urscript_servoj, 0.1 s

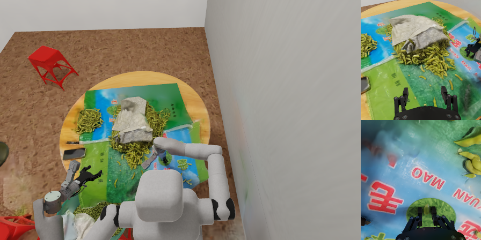R joints 73 5 -97 -77 -5 37 73, 374 41 16, 0 0 -100, 82 58 0, 19. L joints 82 35 -84 -127 -58 30 -50, 258 418 243, 73 -35 -59, -41 -91 2, 70. Camera -83 -47 1302, 52 -3 -85, -6 -100 0
servoj([1.2689, 0.0857, -1.6960, -1.3407, -0.0901, 0.6503, 1.2691]) # right
rq_move(184) # right
servoj([1.4233, 0.6106, -1.4612, -2.2159, -1.0136, 0.5227, -0.8684]) # left
rq_move(0) # left

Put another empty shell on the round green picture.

servoj([1.2900, 0.1083, -1.6899, -1.3867, -0.0841, 0.6694, 1.2864]) # right
rq_move(183) # right
